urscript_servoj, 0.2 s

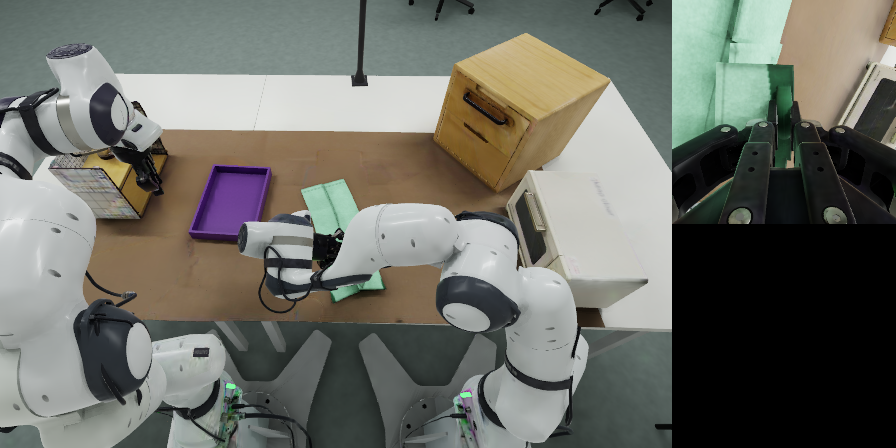R joints 49 28 16 -98 -40 82 42, 362 -2 98, 29 -72 -62, 45 -47 76, 12. L joints 10 -26 -1 -121 -1 93 80, 395 473 340, 0 0 -100, -92 -38 0, 34. Camera -165 16 1008, 56 2 -83, 3 -100 -1
servoj([0.8541, 0.4871, 0.2862, -1.7077, -0.6965, 1.4238, 0.7303]) # right
rq_move(222) # right
servoj([0.1769, -0.4609, -0.0200, -2.1116, -0.0118, 1.6194, 1.3920]) # left
rq_move(159) # left

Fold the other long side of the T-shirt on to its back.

servoj([0.9058, 0.5961, 0.2710, -1.6135, -0.7385, 1.3714, 0.8008]) # right
rq_move(255) # right
rq_move(158) # left
